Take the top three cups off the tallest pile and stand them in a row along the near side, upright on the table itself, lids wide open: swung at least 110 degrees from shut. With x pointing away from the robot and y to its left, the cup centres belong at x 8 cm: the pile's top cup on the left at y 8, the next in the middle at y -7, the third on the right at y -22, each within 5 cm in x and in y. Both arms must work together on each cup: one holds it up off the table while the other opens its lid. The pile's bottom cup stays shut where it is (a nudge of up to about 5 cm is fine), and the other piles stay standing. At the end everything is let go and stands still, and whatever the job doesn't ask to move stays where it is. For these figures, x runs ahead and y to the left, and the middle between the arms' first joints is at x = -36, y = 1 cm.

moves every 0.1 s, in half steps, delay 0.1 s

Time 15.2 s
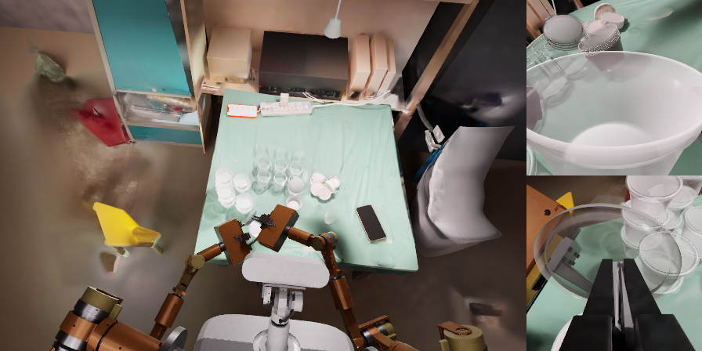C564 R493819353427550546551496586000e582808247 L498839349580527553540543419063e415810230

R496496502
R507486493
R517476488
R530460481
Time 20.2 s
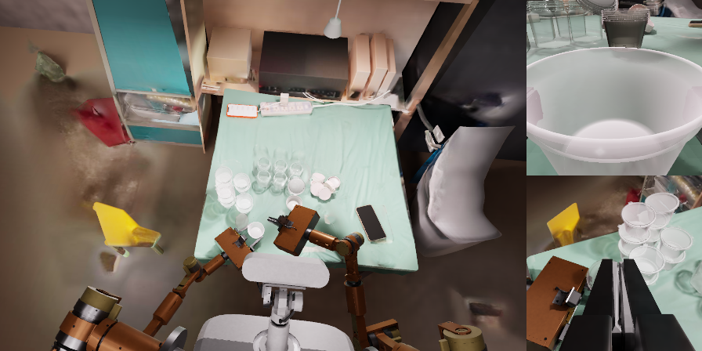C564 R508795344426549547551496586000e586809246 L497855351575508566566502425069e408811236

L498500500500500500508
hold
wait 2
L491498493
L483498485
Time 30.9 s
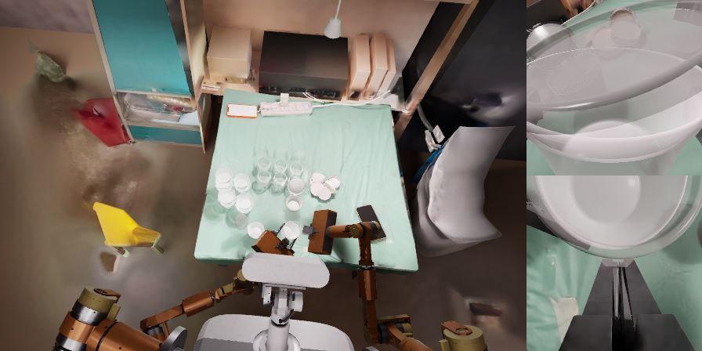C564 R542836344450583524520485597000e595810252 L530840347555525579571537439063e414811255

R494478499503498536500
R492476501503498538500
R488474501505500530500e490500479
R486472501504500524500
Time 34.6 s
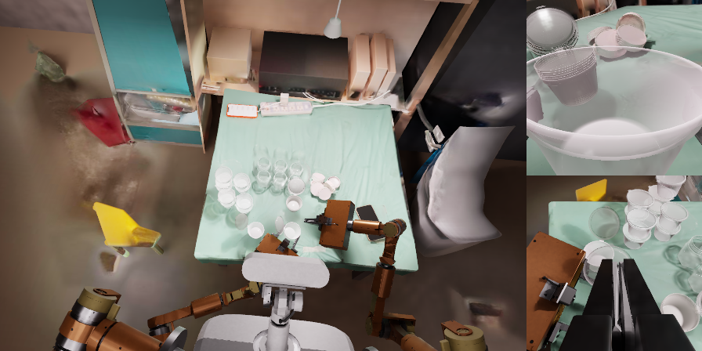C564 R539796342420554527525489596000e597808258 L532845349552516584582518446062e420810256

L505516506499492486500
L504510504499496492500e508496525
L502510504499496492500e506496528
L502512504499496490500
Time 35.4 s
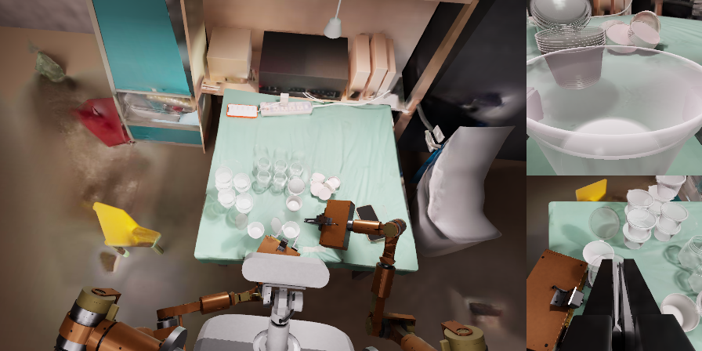C564 R539796342420554527525489596000e597808258 L532851351547511588588503452062e425809262

L500508502500498498500e504496522
L502506502
L502506502500498498500
L500506500
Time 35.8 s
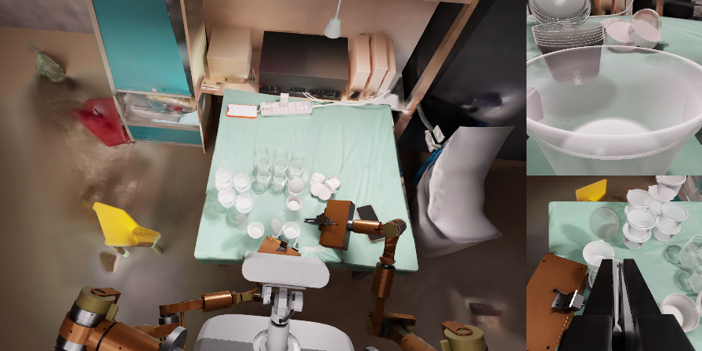C564 R539796342420554527525489596000e597808258 L533853351546510588588502453062e427808265

L502506500500500496500
L500506502
L500504500e501498516
L500504500e500498518
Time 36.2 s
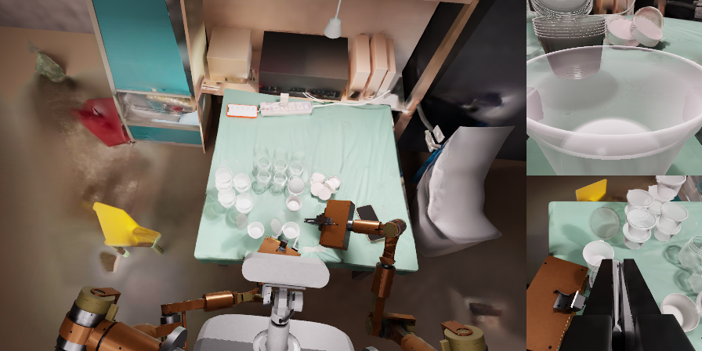C564 R539796342420554527525489596000e597808258 L533854351546509588589500454062e428808265

L502502500
L500504500
L500504500
L500504500
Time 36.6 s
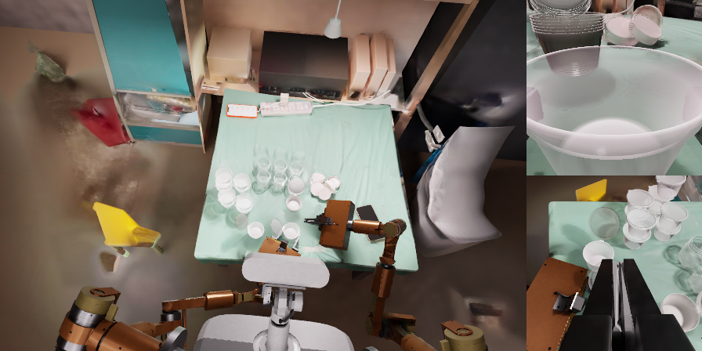C564 R539796342420554527525489596000e597808258 L533855351546509588589500454062e428807267

hold
L500502500e501496516
L500504500e502496518
L502504502
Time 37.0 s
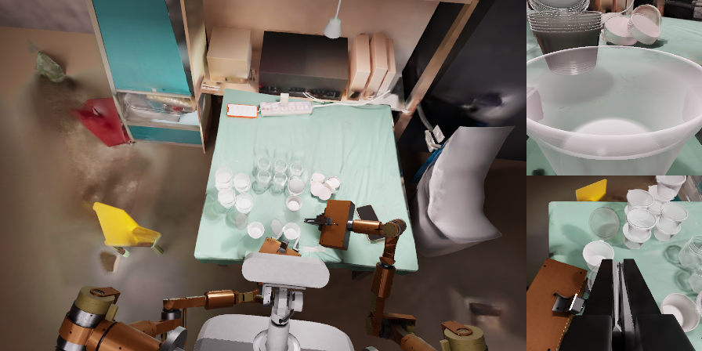C564 R539796342420554527525489596000e597808258 L534855351546509588588500453062e429807269

L500504502
hold
hold
hold
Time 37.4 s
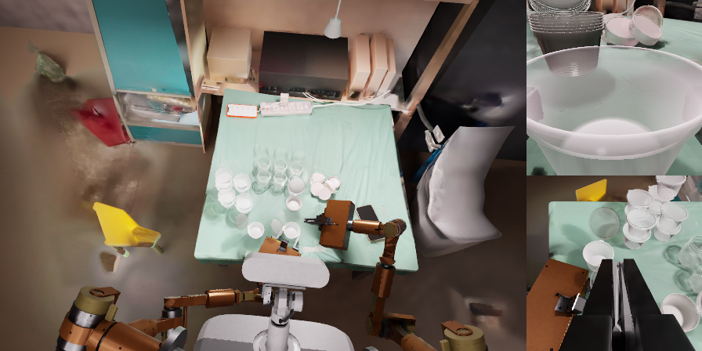C564 R539796342420554527525489596000e597808258 L533855352546509588589499454062e429807270

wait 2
L500500500500500500514
L500502500500500500514
L500500500500500500505
L500498500
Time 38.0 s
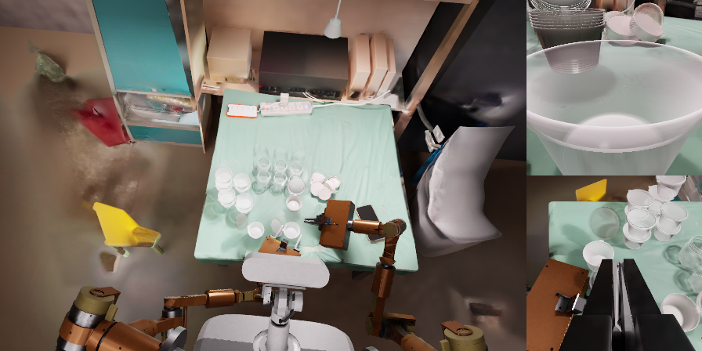C564 R539796342420554527525489596000e597808258 L533856352546509588589500454076e429807270

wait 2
L495498488
L490498479
L488500475
L490498483
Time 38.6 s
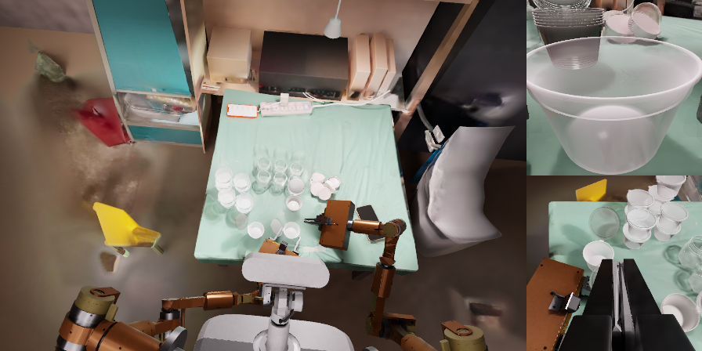C564 R539796342420554527525489596000e597808258 L532856349546509588589499454076e427807268

L490498483
L488496479
L486496475
L486496477e480504500
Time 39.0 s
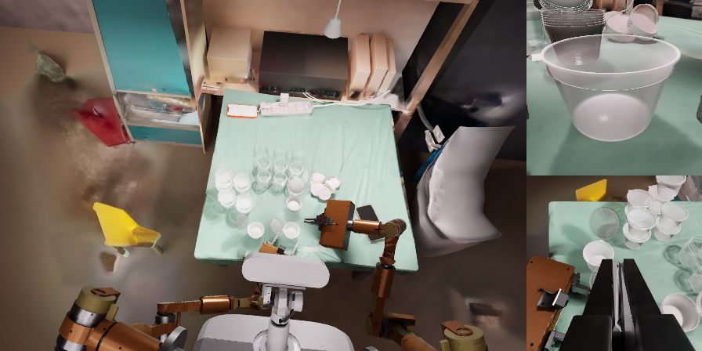C564 R539796342420554527525489596000e597808258 L530855344546509588589500454076e423809265

L478476460e457508490
L467456441
L455442446
L448436456
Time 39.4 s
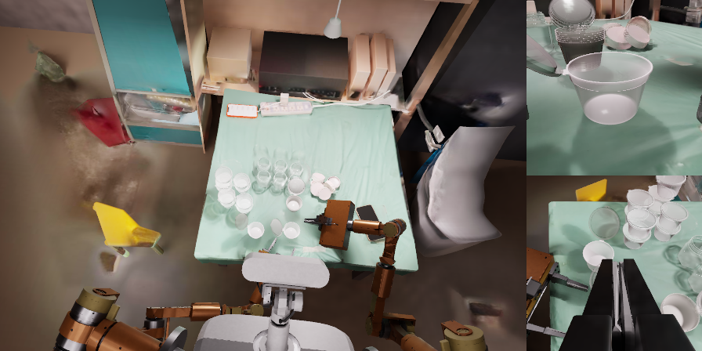C564 R539796342420554527525489596000e597808258 L525848334547509588588500453076e413810261

L445432465
L446432463
L446430463
L446428463
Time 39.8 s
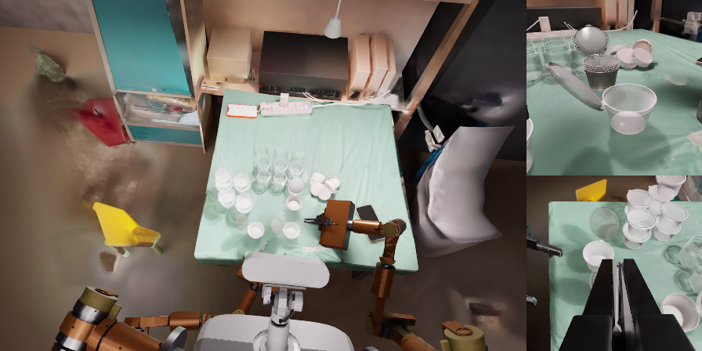C564 R539796342420554527525489596000e597808258 L514832326547509588588500453076e397811254

L447430465
L449430464
L446428463
L446428463
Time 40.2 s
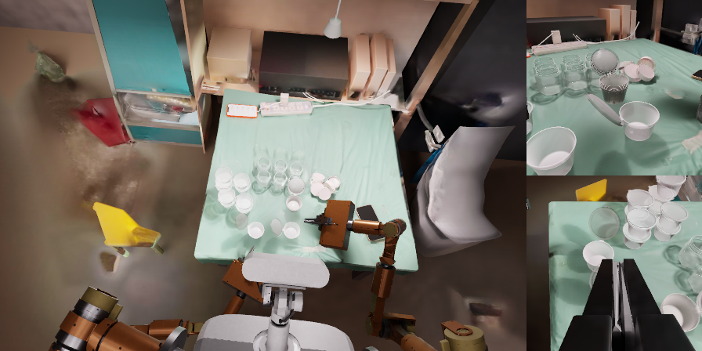C564 R539796342420554527525489596000e597808258 L502816319547508588588500453076e385809247

L470462481
L491492495
Le501500490
hold
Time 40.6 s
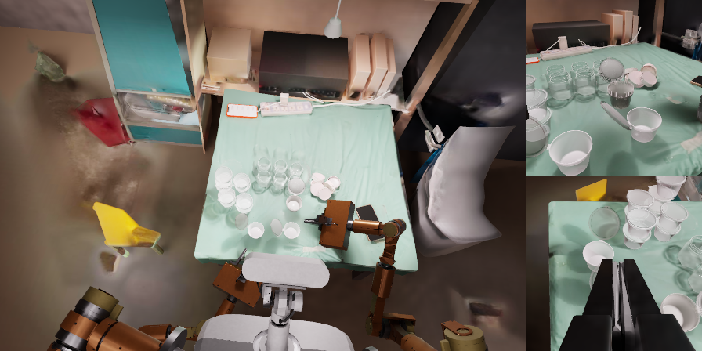C564 R539796342420554527525489596000e597808258 L497809315546509588588500453076e379808243

hold
hold
hold
L498502504e500500502
L495504512504500498500e495500507
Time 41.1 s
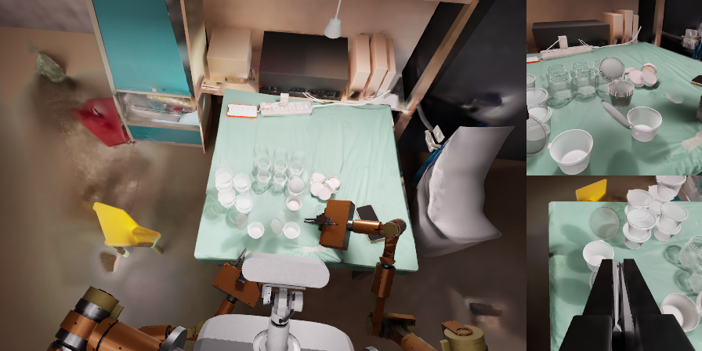C564 R539796342420554527525489596000e597808258 L497809315546509588588500453076e379808243

L488508521506500495500e487498511
L481514532508502495500e478496518
L476518542509502493500e472494525
L470520549511504493500e466492529
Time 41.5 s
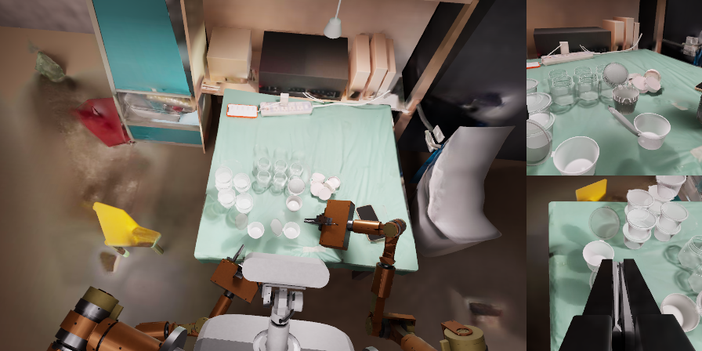C564 R539796342420554527525489596000e597808258 L494811320547503588588498453076e375807245

L465522553511508493500e461488532
L461528558512510495500e457486534
L457532562510510495500e457484538
L454534564508512497500e455482538
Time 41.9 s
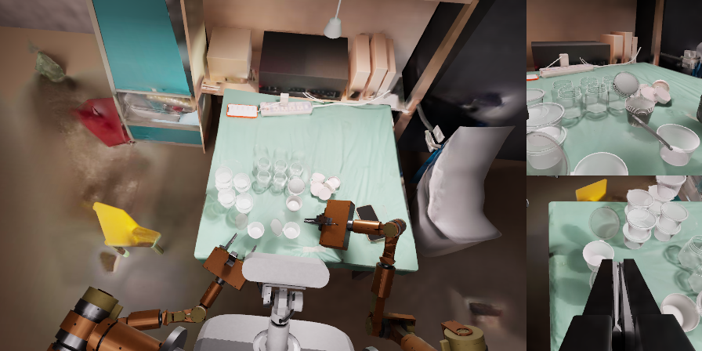C564 R539796342420554527525489596000e597808258 L486817332552493585585497447076e367804252

L448538567506514499500e453478538
L444540567502514502500e453476538
L438542568501514506500e453474536
L436542568499514506500e457474534
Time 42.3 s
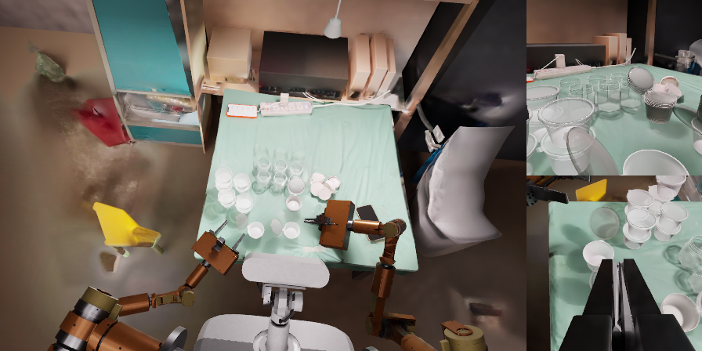C564 R539796342420554527525489596000e597808258 L475825346561491579579498439076e358800260

L434540566497512508500e461474532
L433538562495508509500e464474527
L437534556493506509500e468476525
L440528551493504509500e472478523
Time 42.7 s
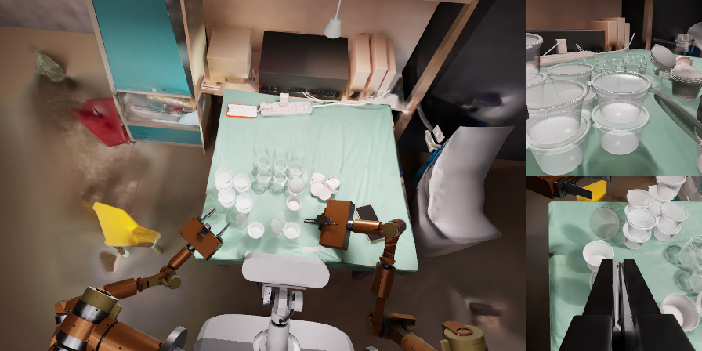C564 R539796342420554527525489596000e597808258 L461834360568497574574500432076e350795266

L449522541495502507500e477482516
L462516529496502504500e485488511
L478510518e491492507
L493502507e496496502
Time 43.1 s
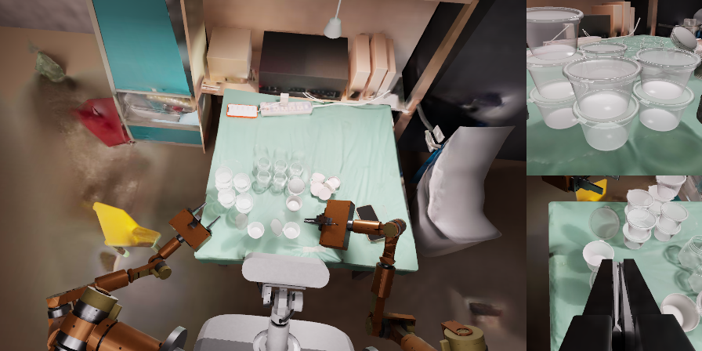C564 R539796342420554527525489596000e597808258 L451838368569503572572500431076e346791270

hold
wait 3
L514514521e523514508
L552540568500496500500e579544531
L589548596500494500500e625558551
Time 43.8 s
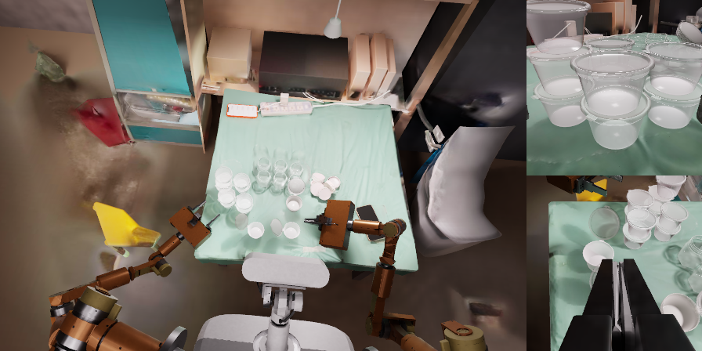C564 R539796342420554527525489596000e597808258 L453841372569503573573500431076e349793272

L583534577e608542543
L541508536e550518522
L511498507
hold
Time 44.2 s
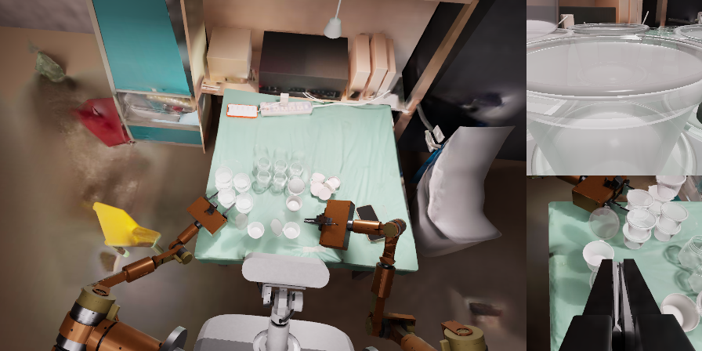C564 R539796342420554527525489596000e597808258 L466846385567503574574500433076e366801279

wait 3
L500500502500498500494
L500500500500498500494
L500500500500500498488
L500502500500500500488
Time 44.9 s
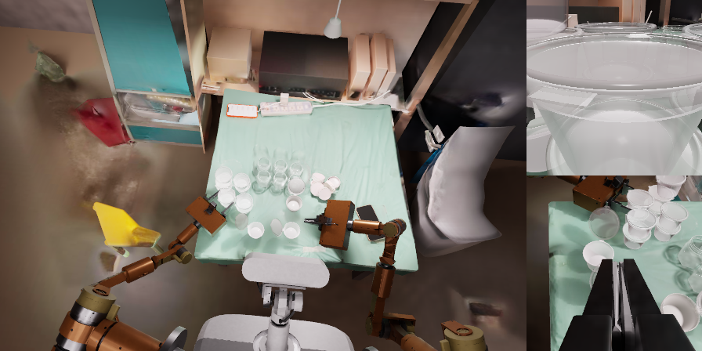C564 R539796342420554527525489596000e597808258 L465847385566503575575500434066e366801278

L500500500500500500488
L500500500500500500488
L500500500500500500488
L500500500500500500494
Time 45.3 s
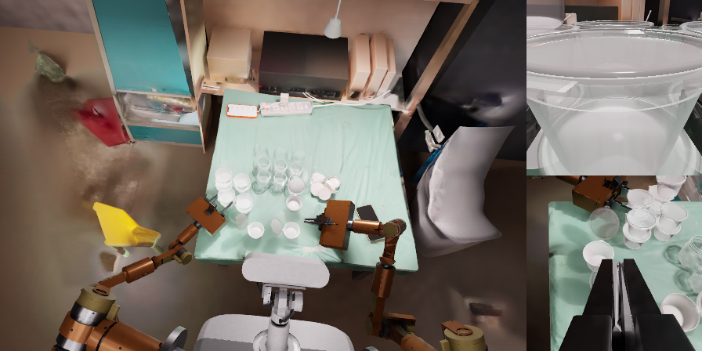C564 R539796342420554527525489596000e597808258 L465847385566503575575500434057e366801278

L500500500500500500494
L498490496500500500494
L493480493500500500504
L486468483
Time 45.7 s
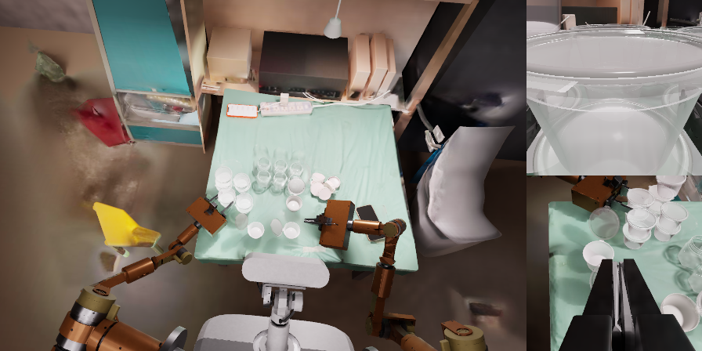C564 R539796342420554527525489596000e597808258 L465845384567503575575500433057e365801277

L478458476
L485446465
L492436457
L512430449
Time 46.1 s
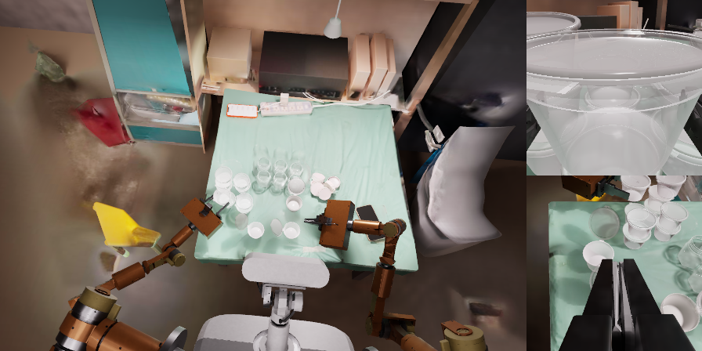C564 R539796342420554527525489596000e597808258 L461835378567503575575501433057e360800268

L529430447
L536426449
L537428444
L521456466
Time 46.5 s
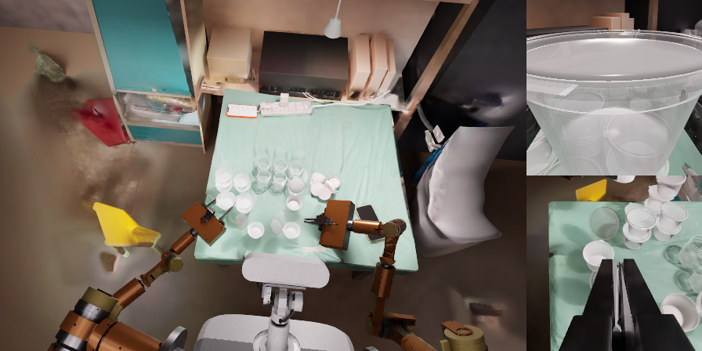C564 R539796342420554527525489596000e597808258 L468819367567503574574501433058e366805249

L505492490
hold
hold
hold
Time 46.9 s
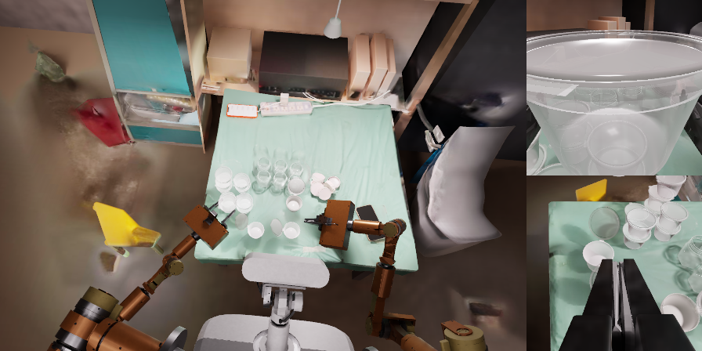C564 R539796342420554527525489596000e597808258 L470816364567503574574500433058e374807240

hold
L508500499e506502501
L530502497500502496500e515506509
L560504495499504492500e526510522
L588508492499504490500e543514528
L610506490497506490500e556516537
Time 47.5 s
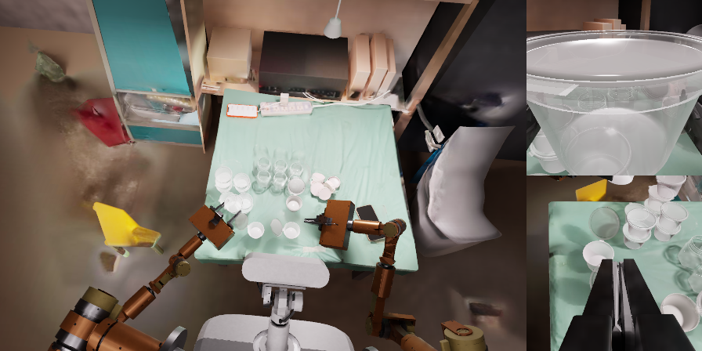C564 R539796342420554527525489596000e597808258 L478817364568501573573497432058e378808243

L627508487495506488500e562514547
L647506481493506487500e571512556
L656512474495506494500e579508557
L654514472494506499500e584504559
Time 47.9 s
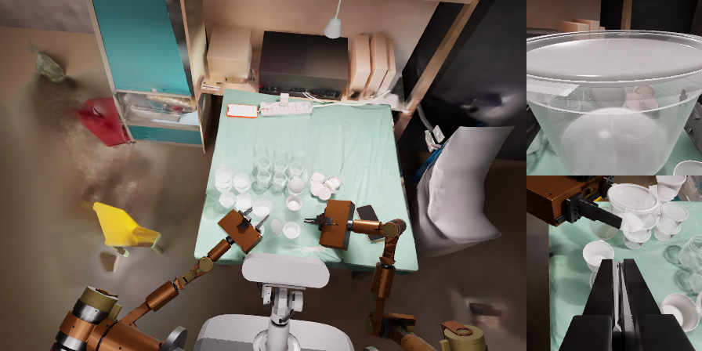C564 R539796342420554527525489596000e597808258 L506820360571499571570490429058e392811253

L656518466494508505500e586498563
L649520461495508509500e586492561
L643522457495508512500e586488559
L629524456497508516500e581482555
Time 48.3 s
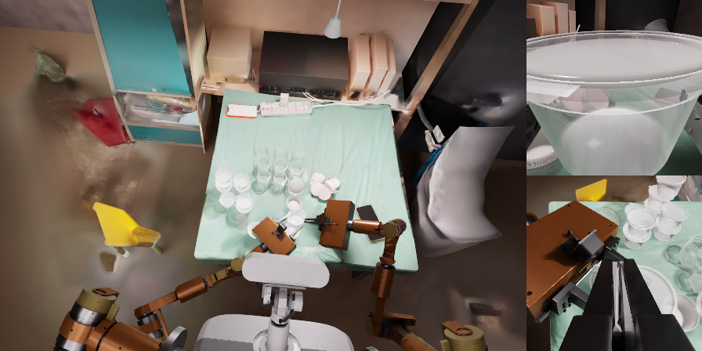C564 R539796342420554527525489596000e597808258 L539825352574505567567490426058e410810265

L611528458500508520500e575480550
L591526462500508522500e566478544
L575522467502506520500e558478537
L556520475502504518500e549480528
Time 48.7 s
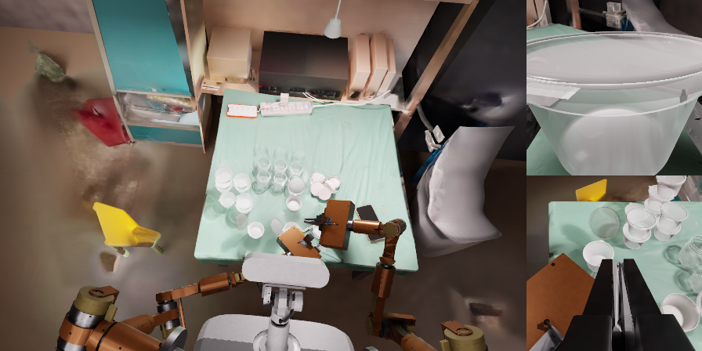C564 R539796342420554527525489596000e597808258 L561831343576517563564499423058e425807275

L538516481501504514500e534486519
L523508490501504508500e519492512
L510500497e507496505
hold
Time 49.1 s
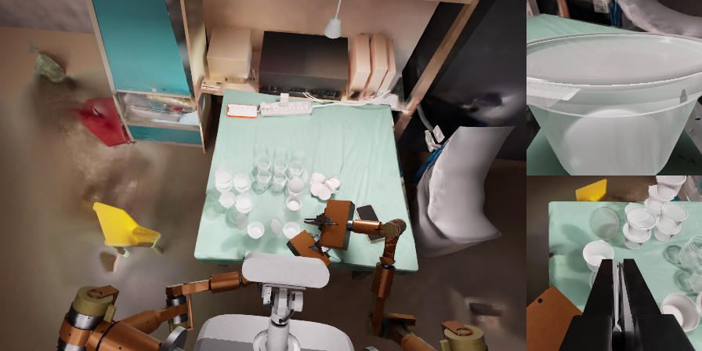C564 R539796342420554527525489596000e597809258 L568834340576524561561506421058e432804279

hold
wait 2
R516514503505498491500e520502500
R559554509519492470500e572508498
R614596514531484445500e628508495
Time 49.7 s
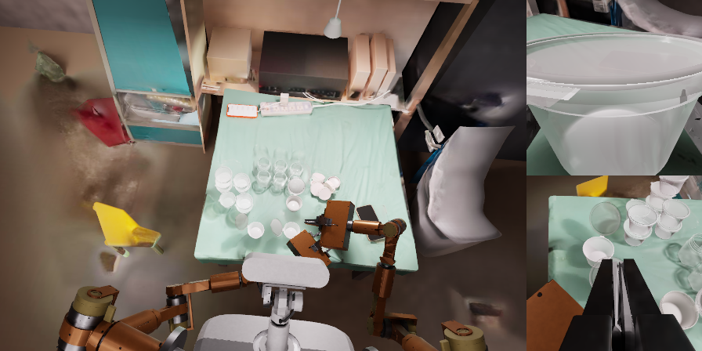C564 R542799343423557527521483596000e602809257 L568834340576524560561506421058e432804279

R656618512536476429500e664498491
R675612506533470425500e673486487
R661590502524472434500e651476487
R608554498514482457500e597478489
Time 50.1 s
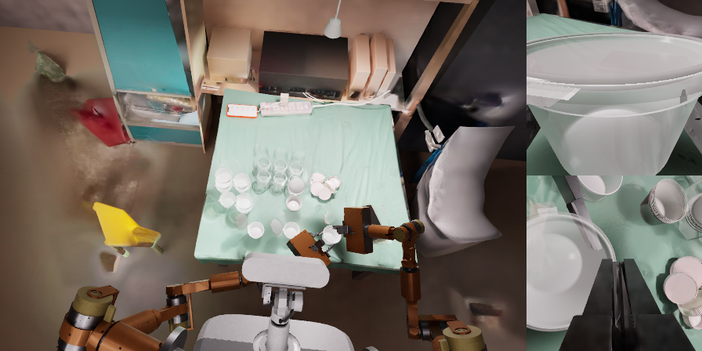C564 R574821345453582533488457589000e631808256 L568834340576524560561506421058e432804279

R546518498505494484500e538490495
R508502499
hold
hold
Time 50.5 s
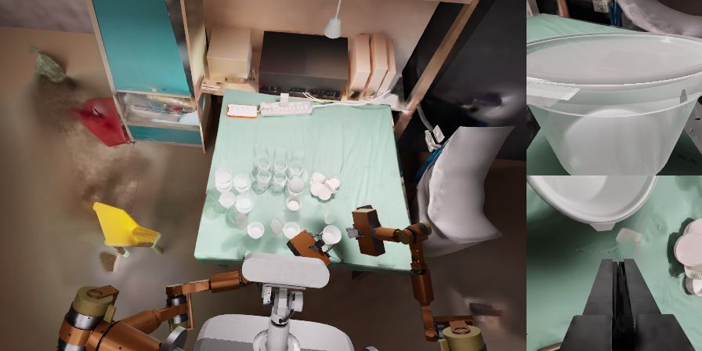C564 R584826345462586534477455587000e642806254 L568834340576524560561506421058e432804279

hold
R500512500
R498524500
R498528500
R500520500
R496520498e483508485
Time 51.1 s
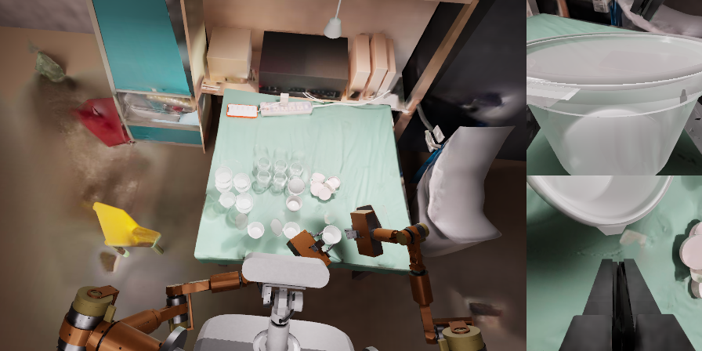C564 R583830345462586534477455587000e641806252 L568834340576524560561506421058e432804279

R494526497e478510482
R496516496
R492504497
R486498495
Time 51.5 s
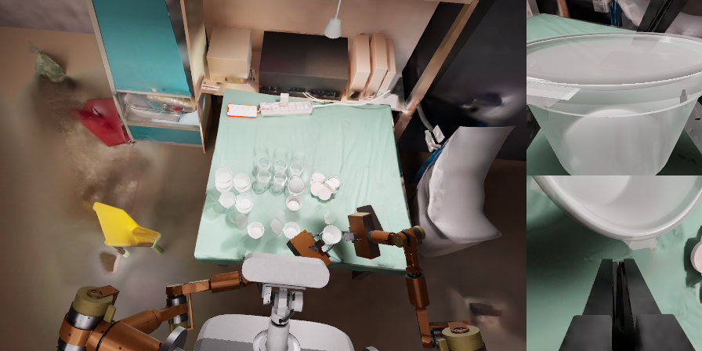C564 R582834344462586534477456587000e639808250 L568834340576524560561506421058e432804279

R481496494
R481496494
R491494495
R496494498e482504498
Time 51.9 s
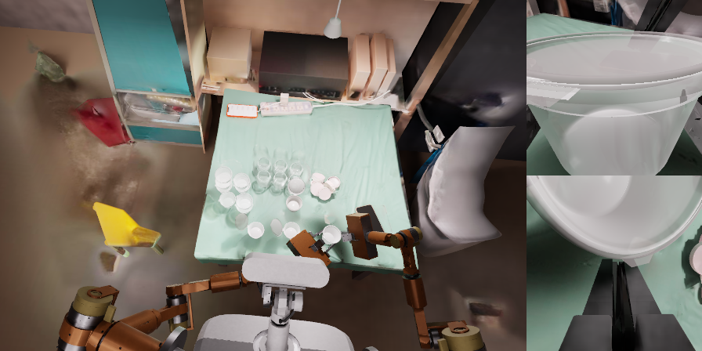C564 R580834344463586535478456587000e637808250 L568835340576524561561506421058e432804279

R498488498e480504502
R498482498
R498478500499500506500
R496476500495500512500
